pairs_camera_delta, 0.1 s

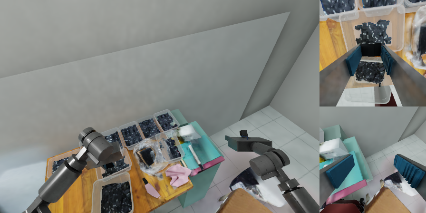R 388 163 785, 1 0 100, 100 1 -1, 74. L -231 270 703, -3 61 79, 94 -25 23, 36. Base. Camera 786, -4 -74 -68

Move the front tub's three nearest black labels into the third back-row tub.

R: position x=+0 y=+0 z=+0 rotation rx=-0.1 ry=+0.0 rz=+0.0 | L: position x=-11 y=-28 z=+33 rotation rx=+2.7 ry=-2.0 rz=-0.4 grip=-2 | base forward=+0 left=+0 turn_left=+0.0
